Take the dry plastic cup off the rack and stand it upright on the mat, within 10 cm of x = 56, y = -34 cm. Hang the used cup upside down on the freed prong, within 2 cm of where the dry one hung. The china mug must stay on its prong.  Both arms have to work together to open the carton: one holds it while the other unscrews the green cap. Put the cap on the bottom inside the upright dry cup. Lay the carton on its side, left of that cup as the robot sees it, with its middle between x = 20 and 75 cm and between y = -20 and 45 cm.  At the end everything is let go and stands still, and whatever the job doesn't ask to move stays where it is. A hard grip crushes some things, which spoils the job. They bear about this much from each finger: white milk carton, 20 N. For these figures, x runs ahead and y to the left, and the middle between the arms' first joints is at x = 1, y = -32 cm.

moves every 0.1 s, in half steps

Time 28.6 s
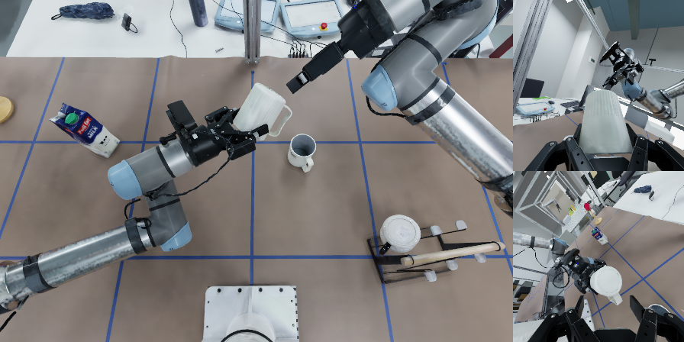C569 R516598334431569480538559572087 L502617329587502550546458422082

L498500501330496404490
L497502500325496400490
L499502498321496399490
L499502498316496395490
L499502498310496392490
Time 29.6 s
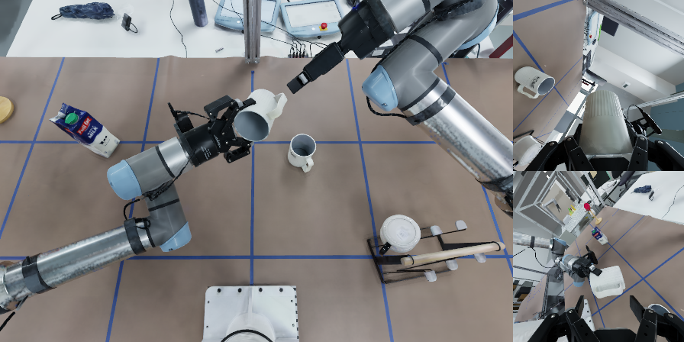C569 R516598333431569480538559572087 L502617329587502550476414545082

L498500501472500484490
L498500501486500493490
L498500501495500497490
hold
hold
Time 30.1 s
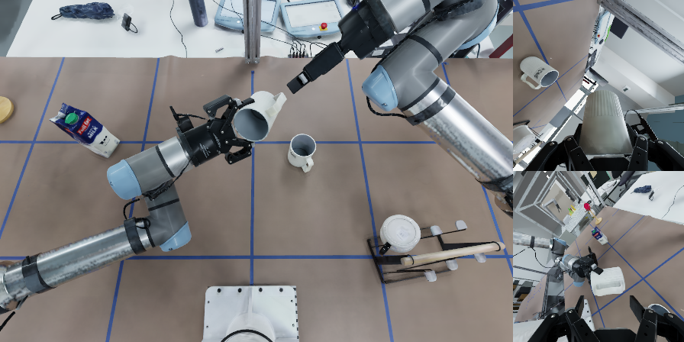C569 R516598333431569480538559572087 L502617329587502550472420553082

hold
L500508503497500500490
L504526507490500503490
L508554516475500508490
L513586525459498510490
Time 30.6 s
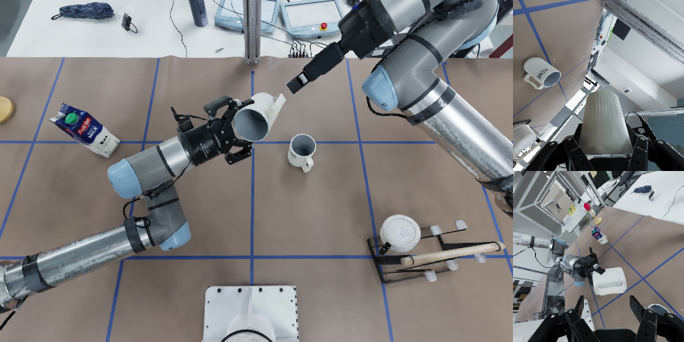C569 R516598334431569480538559572087 L502620330587505549472422557082

L514618535442496514490
L510646544427490516490
L502670550414486519490
L491686552407478519490
L478694552401470522490
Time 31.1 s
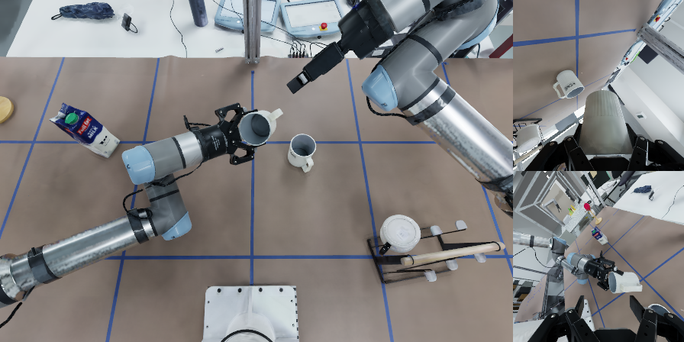C569 R516598334431569480538559572087 L503642336583531547474447581082

L464694550400464520490
L454684545403458520490
L446670539410456520490
L446648532420456516490
L451620522435462515490
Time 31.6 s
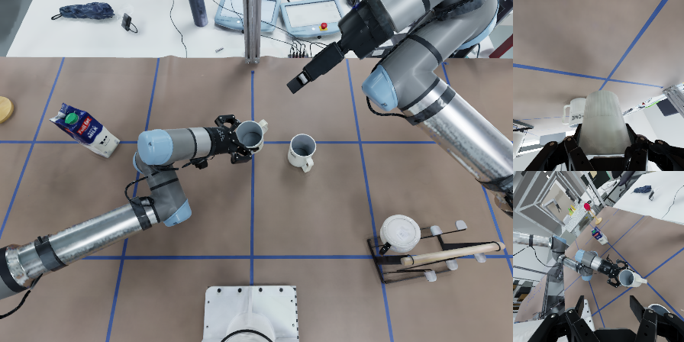C569 R516598334431569480538559572087 L496669343569560540460487590082

L461586516452470511490
L475554510469480507490
L487530506483488504490
L494516502491494502490
L498508501
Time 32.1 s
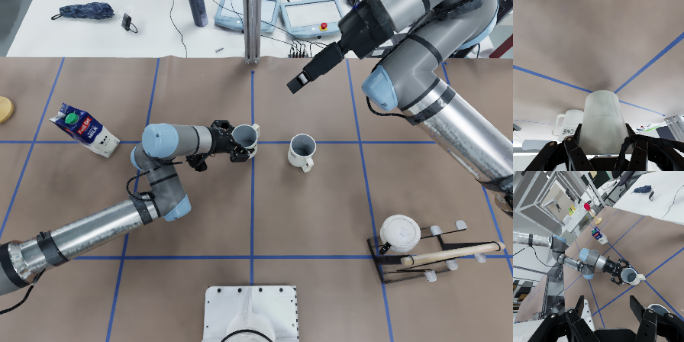C569 R516598334431569480538559572087 L492677344563569536450500587082

hold
hold
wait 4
R497510505502504499500
R492534519501510494500
R489572540500522484500
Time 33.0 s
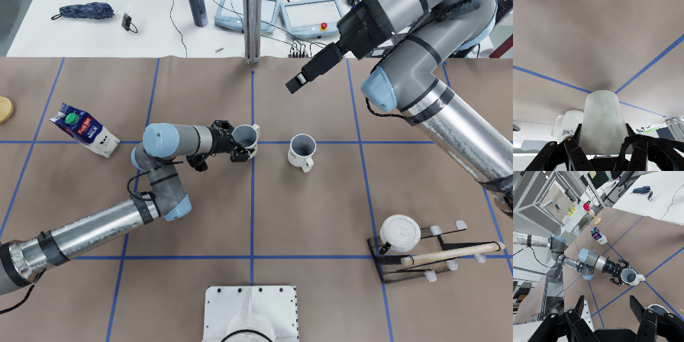C569 R516599334431570481539558571087 L492678344562570536450500587082

R491620559500532474500
R504670574501540460500
R525716578501546445500
R557750570503546431500
R556702550501534442500
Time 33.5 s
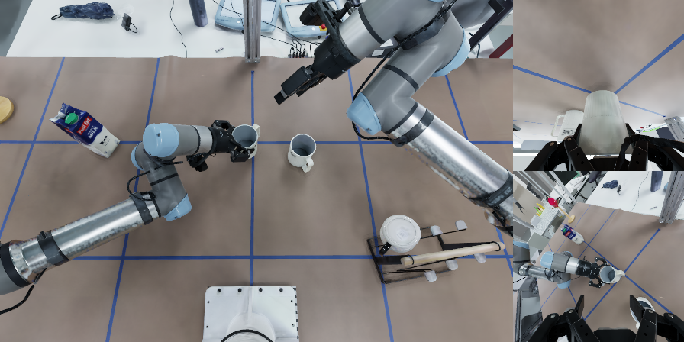C569 R516620344442581493561549562087 L492678345562569536450500587082

R586712533502530433500
R610712514501524429500
R635714498501520422500
R648700485501516419500
R643668476499510426500
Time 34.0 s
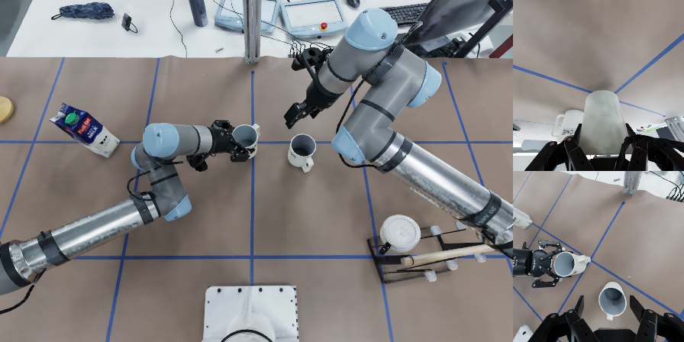C569 R532656348479598500584518551087 L492677344562569536450500587082

R616624474499506442500
R582580480498502460500
R551546487498500476500
R529524491500500487500
R516512494499500493500
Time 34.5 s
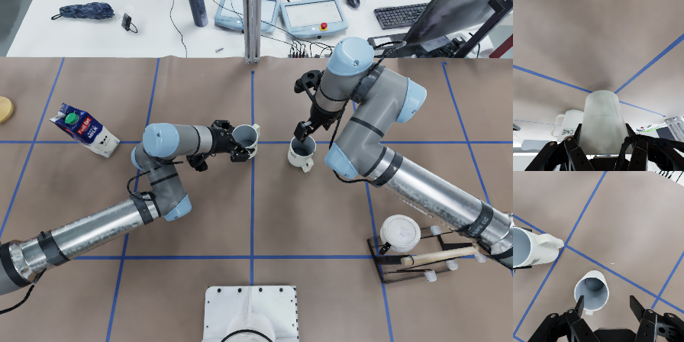C569 R544668345499600500587501550087 L492677344562569536450500587082

R510508497
R506504498
R504502499
hold
hold
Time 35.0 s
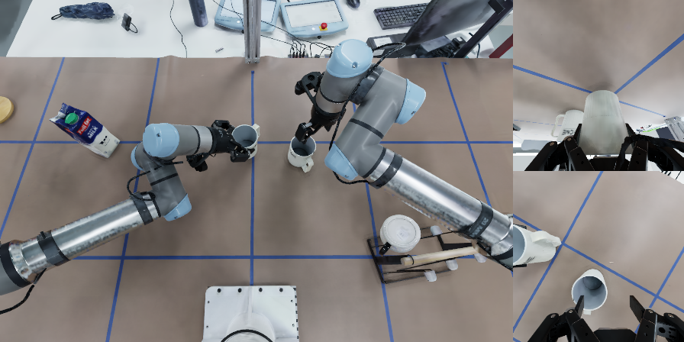C569 R545668345501600500587499550087 L492678344562569536450500587082

hold
hold
hold
R500510500500500500460 L500510500
R503522500500500500460 L500518500
R506534501500500500460 L500528500
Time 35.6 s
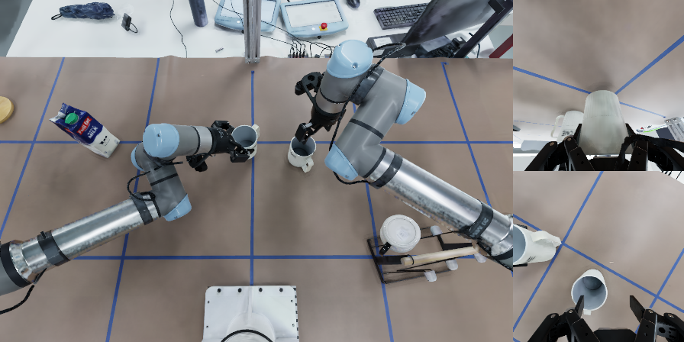C569 R545669345500600500587500550083 L492679344562570536450500587082

R506534501 L502524499
R504538499500500500460 L504522499
R503542500500500500471 L504518499
R502546499500500500486 L503518500
R500546500500500500487 L503516500
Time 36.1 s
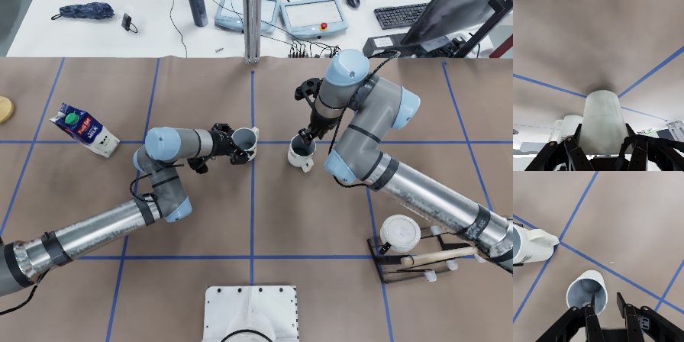C569 R545675345500600500587500550041 L492682344562570536450500587082

R500534500500500500490 L503512500
R500524500 L506506501
R500514500500500500465 L506502501500502500514
R500508500500500500465 L506500501500502500506
R501506502500502500465 L504498499500502500506
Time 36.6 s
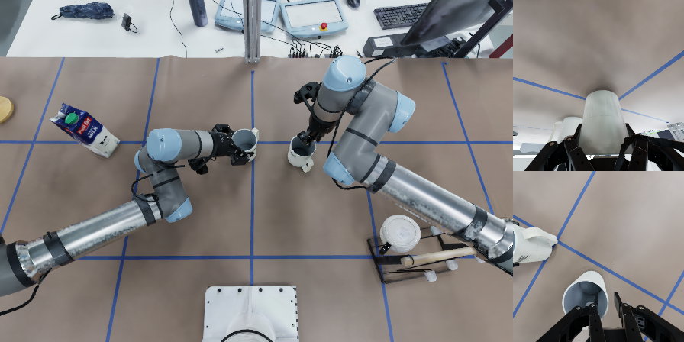C569 R545678345500600500587500550031 L492684344562570536450500587082

R501504502 L503498500500500500506
R503502500500500500473
R502500499500500500488
R502500499500500500495
R502500499500500500495
R502500499500500500495
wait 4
R502488499 L493494495
R502478499 L486486493
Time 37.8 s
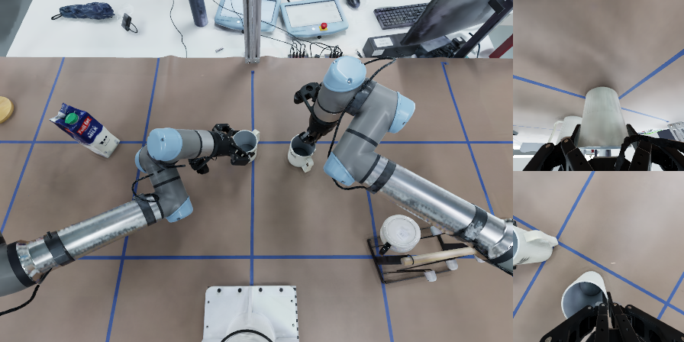C569 R545678345500600500587500550005 L492683344562570536450500587088

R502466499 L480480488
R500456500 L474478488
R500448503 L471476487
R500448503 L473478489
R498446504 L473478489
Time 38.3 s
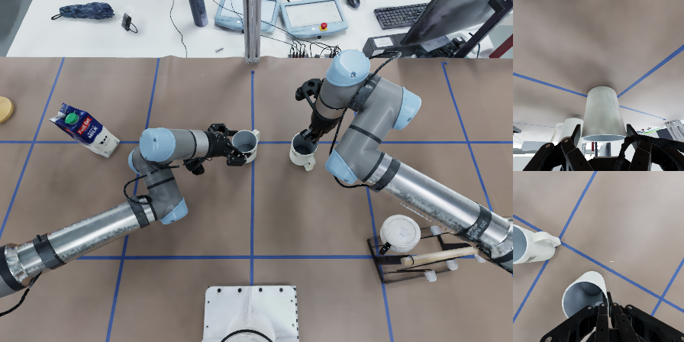C569 R546673344500600500587500550005 L489679342562570536450500587088

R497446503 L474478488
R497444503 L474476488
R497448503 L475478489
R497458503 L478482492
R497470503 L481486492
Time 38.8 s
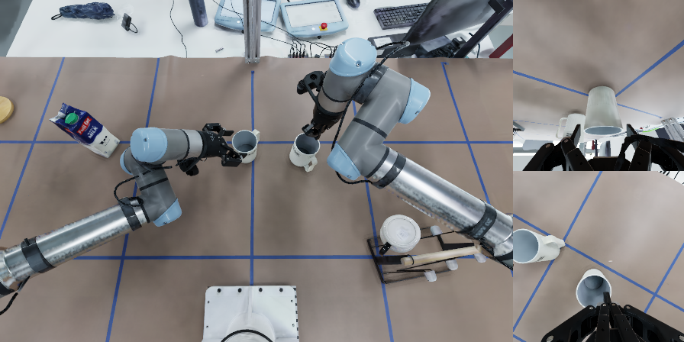C569 R546667344500600500587500550000 L486676340562570536450500587088

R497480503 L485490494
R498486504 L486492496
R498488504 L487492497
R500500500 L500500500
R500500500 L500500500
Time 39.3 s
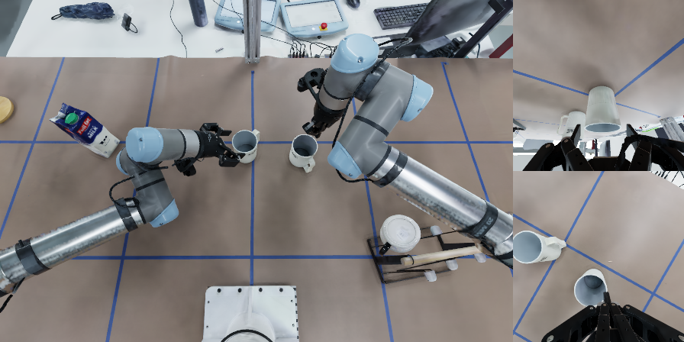C569 R546665344500600500587500550000 L485675340562570536450500587088

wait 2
R502504499
R502504499
R502504499
R502504499499500498530
R502504499499500498530
R502502499499500498530
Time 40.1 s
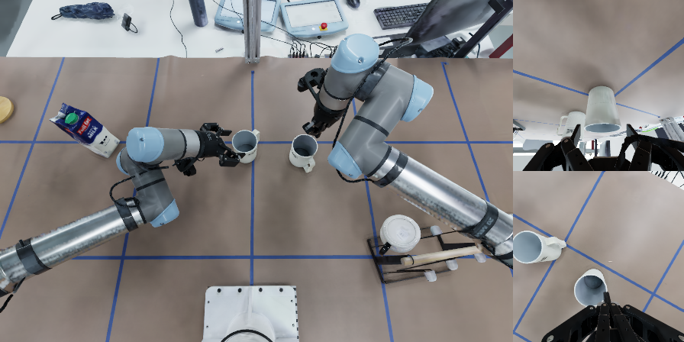C569 R546665345500600500587500550004 L485675340562570536450500587088

R500502500500500500530
R499500498500500500523
R497500500500500500507
hold
hold
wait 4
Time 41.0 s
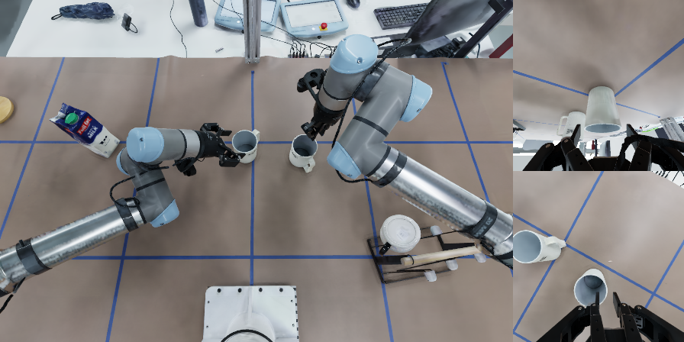C569 R546666344500600500587500550030 L485675340562570536450500587088

hold
R503512500
R503524500
R504534499
R507544499
R509548498
R507542499
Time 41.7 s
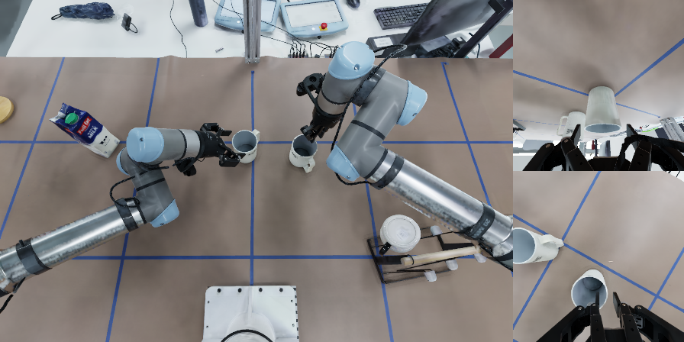C569 R546670344500600500587500550030 L485675340562570536450500587088

R506542501
R504544499
R504546499
R504546499
R504534499
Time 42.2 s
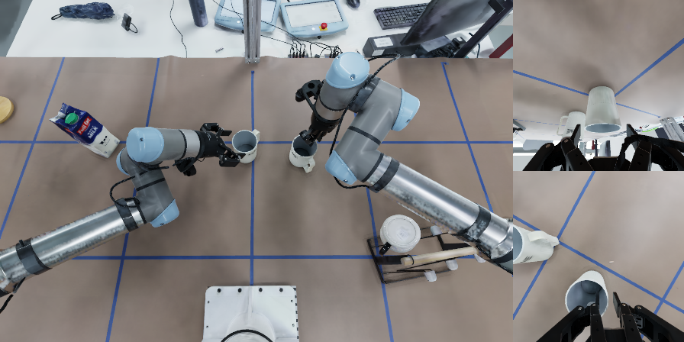C569 R546676344500600500587500550030 L485675340562570536450500587088

R502524499
R502514499500500500469
R502508499500500500469
R503504500500500500469
R503504500
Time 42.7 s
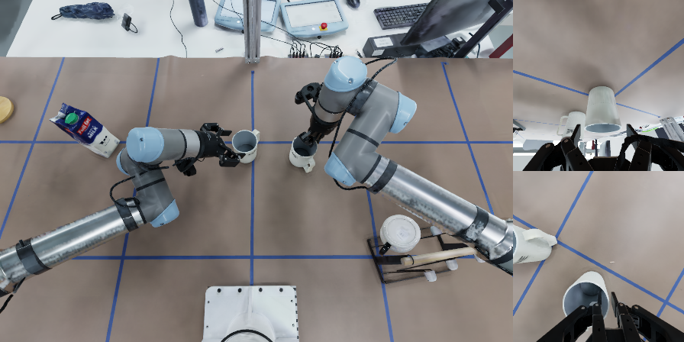C569 R546678344500600500587500550015 L485675340562570536450500587088

R504502499500500500477
R503502500500500500493
R502502499500500500495
R502502499500500500495
R502502499500500500495
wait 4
R502490499 L496496498
R502480499 L490494498
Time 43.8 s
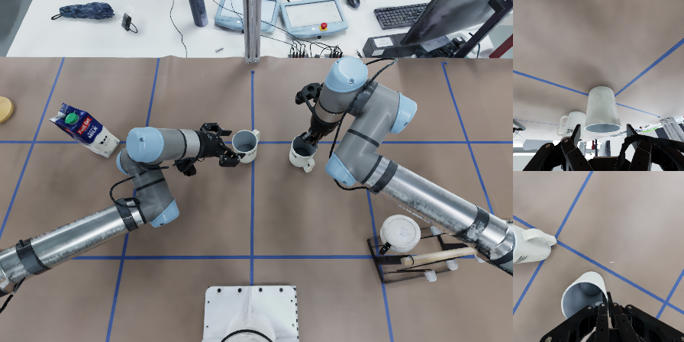C569 R546679345500600500587500550005 L485675340562570536450500587088

R502478499 L490492498
R502472499 L490492498
R501468502 L490492498
R501466502 L492494499
R501466502 L492494499
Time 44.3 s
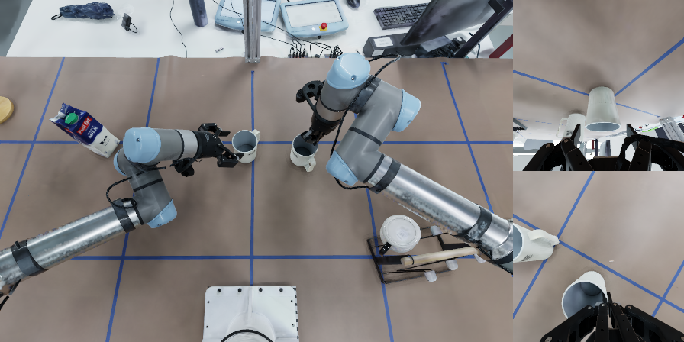C569 R547675344500600500587500550005 L484674339562570535450500587088

R500466503 L492494499
R500468503 L493494501
R498472504 L493496501
R498472504 L494496502
R498474504 L497498503
